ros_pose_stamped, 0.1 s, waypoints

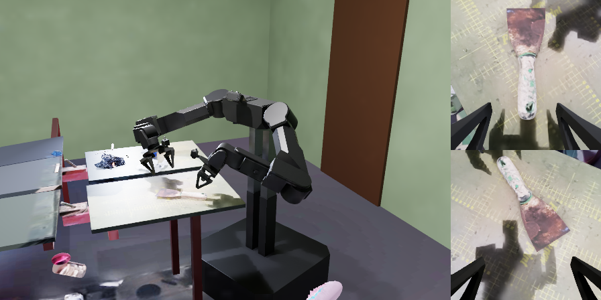R 583 -57 95, -3 56 -83, 100 6 1, 99. L 531 134 77, 31 -47 -83, -83 -55 0, 74. Base. Camera 1543 1349 794, -65 -68 -34, -73 69 0
right_pose: {position: {x: 0.5833, y: -0.0571, z: 0.0948}, orientation: {x: -0.656, y: -0.697, z: -0.202, w: 0.210}}
right_gripper: {position: 0.0994}
left_pose: {position: {x: 0.5310, y: 0.1337, z: 0.0775}, orientation: {x: 0.843, y: -0.452, z: 0.257, w: 0.139}}
left_gripper: {position: 0.0741}
base: {forward: 0.0000, left: 0.0000, turn_left: 0.000}

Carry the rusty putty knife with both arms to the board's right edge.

right_pose: {position: {x: 0.5830, y: -0.0568, z: 0.0944}, orientation: {x: -0.657, y: -0.695, z: -0.207, w: 0.207}}
left_pose: {position: {x: 0.5308, y: 0.1330, z: 0.0771}, orientation: {x: 0.841, y: -0.451, z: 0.261, w: 0.143}}
left_gripper: {position: 0.0747}
base: {forward: 0.0036, left: -0.0023, turn_left: 0.002}
